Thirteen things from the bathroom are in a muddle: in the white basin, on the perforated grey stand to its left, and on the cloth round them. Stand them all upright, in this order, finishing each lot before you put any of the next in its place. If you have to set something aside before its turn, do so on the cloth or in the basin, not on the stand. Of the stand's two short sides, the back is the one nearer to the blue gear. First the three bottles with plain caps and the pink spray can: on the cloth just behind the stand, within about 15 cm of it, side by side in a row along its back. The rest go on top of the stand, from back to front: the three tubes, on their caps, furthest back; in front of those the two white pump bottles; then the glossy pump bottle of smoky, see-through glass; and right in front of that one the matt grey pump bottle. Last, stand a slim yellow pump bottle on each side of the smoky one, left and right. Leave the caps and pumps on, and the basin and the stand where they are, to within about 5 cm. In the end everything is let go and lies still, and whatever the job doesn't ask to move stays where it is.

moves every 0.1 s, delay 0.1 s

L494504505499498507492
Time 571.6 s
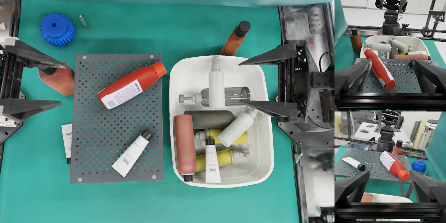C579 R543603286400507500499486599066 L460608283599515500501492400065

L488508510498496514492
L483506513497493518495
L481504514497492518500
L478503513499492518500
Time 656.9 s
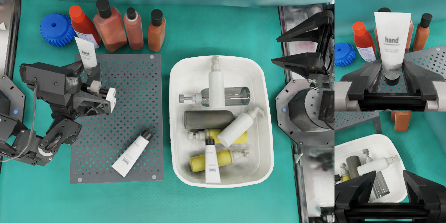C579 R563608305433570524536502593045 L466628302518544588598501479027

L525491514516497494490
L520491512514497495490
L515495509509498495490
L511499508507498495490
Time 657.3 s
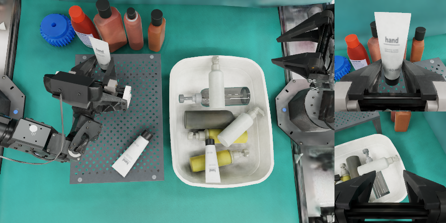C579 R563608305433570524536502593045 L472628306517530594598502481027

L509501507506498496490
L508500506505498496490
L507498505504498496490
L507497505503499496490
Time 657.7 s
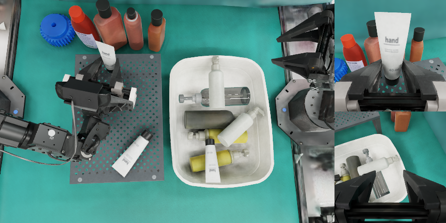C579 R563608305433570524536502593045 L474632307517524596598503482027

L506496505503499495490
L507497505503499495490
L506497506503499496490
L505493505503498496490
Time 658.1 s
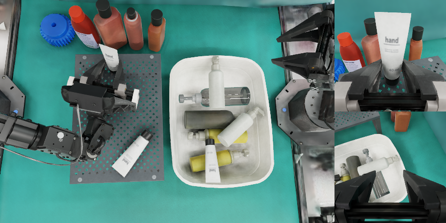C579 R563608305433570524536502593045 L475635307517521596598503482027

L504491505502498496490
L503489504501499496490
L503490504501499496490
L503490504501499496490
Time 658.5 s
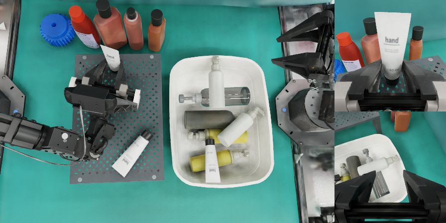C579 R563608305433570524536502593045 L476635307517520597598503482027

L503489504501499496490
L502491504500499497490
L501492502
L501495501
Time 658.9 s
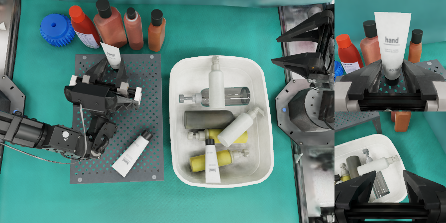C579 R563608305433570524536502593045 L476634308516519597599501483027

L500497500
hold
hold
hold
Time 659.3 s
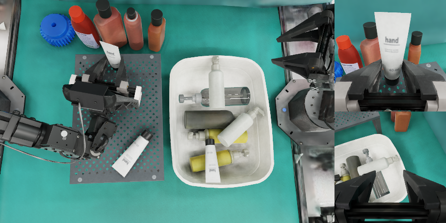C579 R563608305433570524536502593045 L477633308516519597599500483027

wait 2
L500503501
L500506501
L500506502
L500508503500501500490
L500509503
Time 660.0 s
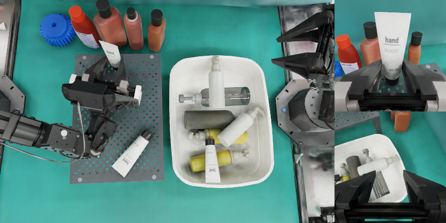C579 R563608305433570524536502593045 L477633309517519597599498484027

L500512502
L498514502
L498514501
L498515501
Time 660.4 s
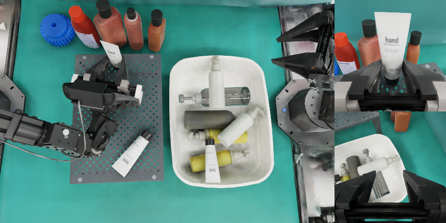C579 R563608305433570524536502593045 L477635309517519597598496483027

L498515501
L497514501
L497512501
L497512501500500503490
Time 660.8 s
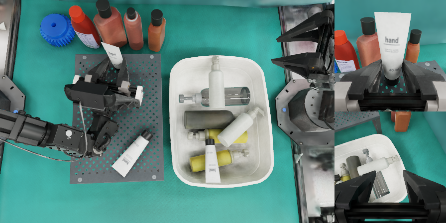C579 R563608305433570524536502593045 L478636309518519597598495483027

L500500500500500500490
L500500500
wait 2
L500501500500500501518
L500502500500500501518
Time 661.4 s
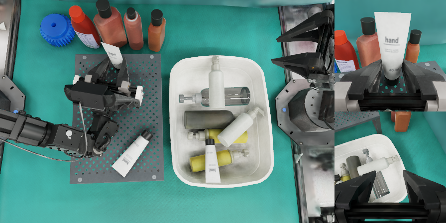C579 R563608305433570524536502593045 L478636309518518597598495483028

L500501500500500500515
hold
hold
hold
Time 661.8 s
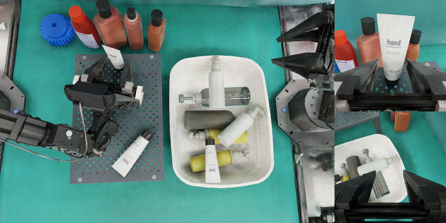C579 R563608305433570524536502593045 L478636309518518597598495483044

hold
L498499488
L496498477
L495495464497502500500
L495493458494503499500
L497490463489505499500
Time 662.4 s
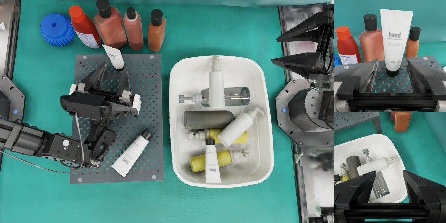C579 R563608305433570524536502593045 L476635302518520596598494483044

L498487469485507498500
L503488472484509498500
L506490471484511499500
L510494465489513502500
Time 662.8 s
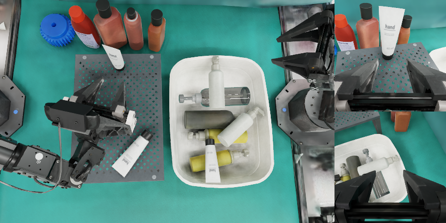C579 R563608305433570524536502593045 L476632291525535590597489477044

L513497459494513504500
L513500459498513505500
L512502457498513504500
L511503456497512505500
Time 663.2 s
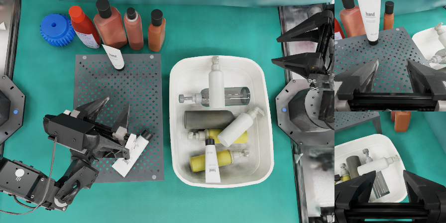C579 R563608305433570524536502593045 L480631279536544582593490464044

L509503453497513505500
L506502467498509504500
L504504468499508504500
L504506468499508505500
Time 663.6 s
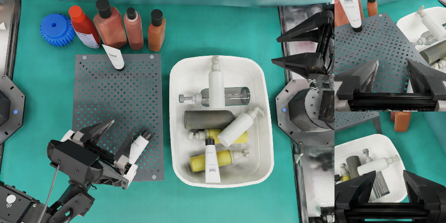C579 R563608305433570524536502593045 L483631266543548576589493454044

L504505466499509505500
L503503469499509504500
L502503480500505502500
L504507485500505503500
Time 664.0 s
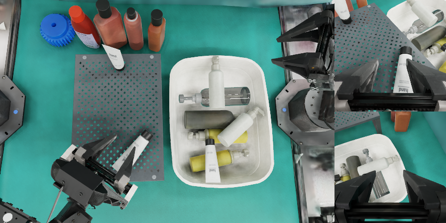C579 R563608305433570524536502593045 L484633257547551572585497447044

L506509489501504503500
L507509490501505503500
L506508491501504503500
L506507491501504503500
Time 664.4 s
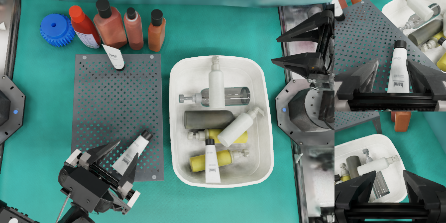C579 R563608305433570524536502593045 L485635255548552570583500444044

L505507492501504502500
L505507491501504502500
L505506492501504502500
L504504493501503502500
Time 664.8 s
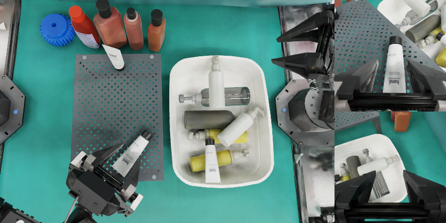C579 R563608305433570524536502593045 L487637253549553569581502441044

L502502495
L501501496
L501501497
L501500496
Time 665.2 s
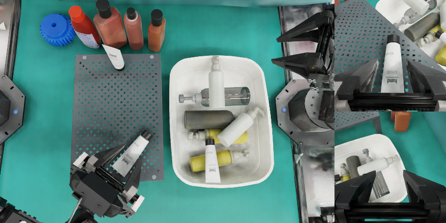C579 R563608305433570524536502593045 L487638253549553569580503441044

L501500497
L501501496
L500501497
L500500498
L500499498
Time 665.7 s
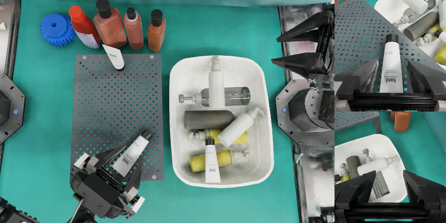C579 R563608305433570524536502593045 L488638252549554569580504440044

hold
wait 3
L500505502
L501510503501500501500
L503511507
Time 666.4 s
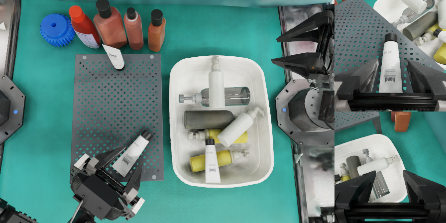C579 R563608305433570524536502593045 L488639252550553568579504439044

L504511510
L503509511
L502508513
L503507513
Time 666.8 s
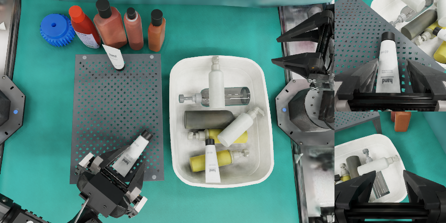C579 R563608305433570524536502593045 L489641252550553568579504438044

L503508513
L502508512
L501507511
L501506509
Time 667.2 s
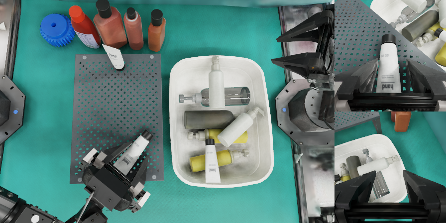C579 R563608305433570524536502593045 L491642254550553568579504438044

L499505508501499501460
L499504508500499501460
L498504507500499501470
L498504507500498501471
